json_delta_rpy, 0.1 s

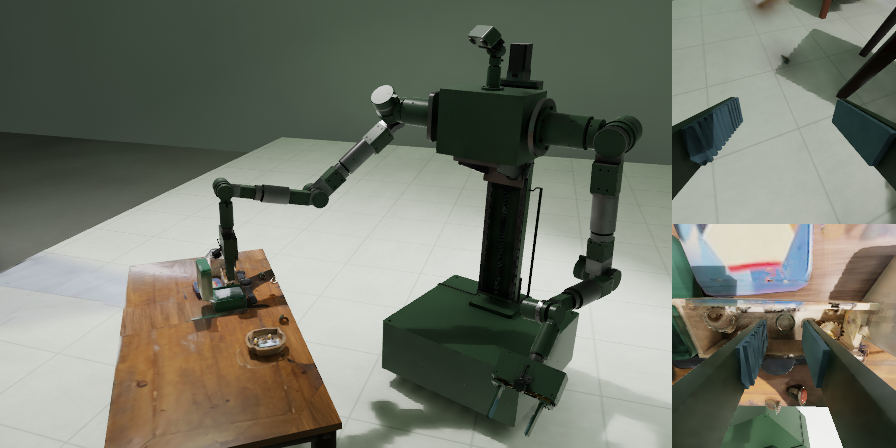R 626 -610 39, 0 0 -100, -55 -84 0, 32. L 642 387 -26, 74 -1 -67, 0 -100 3, 86. Base. Head -44 46. Camera 1756 809 866, -72 -61 -34, -65 76 0

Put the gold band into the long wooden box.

{"right": {"position": {"x": -3.0, "y": 14.7, "z": 10.6}, "grip": 0.36}, "base": {"forward": 0.0, "left": 0.0, "turn_left": -0.1}}
